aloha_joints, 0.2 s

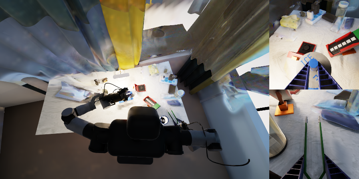R joints -4 -83 96 -86 -67 -67 -100, 140 -393 36, 75 43 -50, 49 -87 0, 39. L joints -30 70 -50 -125 56 19 88, 361 52 183, 42 -76 -50, -87 -49 1, 18. Camera 42 21 1297, 30 0 -95, 3 -100 1
[-0.528, 1.229, -0.873, -2.176, 0.970, 0.332, 1.538, 0.17, -0.076, -1.444, 1.682, -1.503, -1.163, -1.165, -1.738, 0.37]

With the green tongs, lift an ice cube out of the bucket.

[-0.528, 1.229, -0.873, -2.176, 0.970, 0.332, 1.538, 0.00, -0.077, -1.448, 1.681, -1.511, -1.165, -1.159, -1.740, 0.34]
